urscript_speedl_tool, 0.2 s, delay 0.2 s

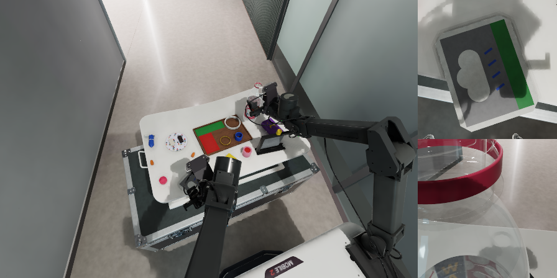R 203 572 602, -49 26 83, 86 0 51, 63. L -18 578 205, -29 86 43, 84 0 55, 45. Camera 709, 0 83 56, 100 0 0

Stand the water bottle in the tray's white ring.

speedl(in_tool([0.110, -0.004, -0.030, -0.01, -0.01, 0.01]), a=5) # right
rq_move(92) # right
speedl(in_tool([0.000, 0.000, 0.000, 0.00, 0.00, 0.00]), a=5) # left
rq_move(124) # left
